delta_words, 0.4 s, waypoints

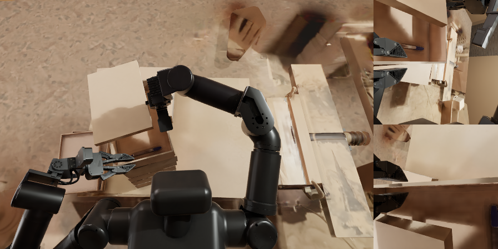R -123 873 479, -10 94 33, -97 -1 -25, 22. L -221 861 222, 80 56 23, 26 2 -97, 22. Camera 1341, -1 91 41, 100 1 0

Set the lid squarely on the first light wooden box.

R right 4 up 18 near 7 ccw 1 tipright 1 open 12 L right 1 up 19 near 1 tipaway 0 open 18
